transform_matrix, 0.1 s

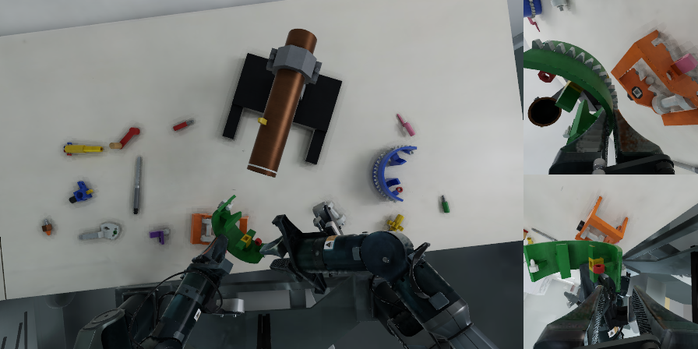R 147 -25 173, -18 72 -67, -86 -45 -25, 33. L 169 83 126, 66 -37 -66, -31 66 -69, 6. Camera 296 -17 696, 2 1 -100, -5 -100 -1
right matrix: 0.483 -0.857 -0.181 0.147 -0.528 -0.450 0.721 -0.025 -0.699 -0.252 -0.669 0.173; gripper: 0.033
left matrix: -0.687 -0.313 0.656 0.169 -0.655 0.657 -0.372 0.083 -0.314 -0.686 -0.656 0.126; gripper: 0.006

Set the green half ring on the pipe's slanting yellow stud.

right matrix: 0.462 -0.867 -0.188 0.146 -0.529 -0.440 0.726 -0.020 -0.712 -0.236 -0.661 0.174; gripper: 0.032
left matrix: -0.680 -0.320 0.660 0.170 -0.662 0.654 -0.365 0.084 -0.315 -0.685 -0.657 0.125; gripper: 0.000
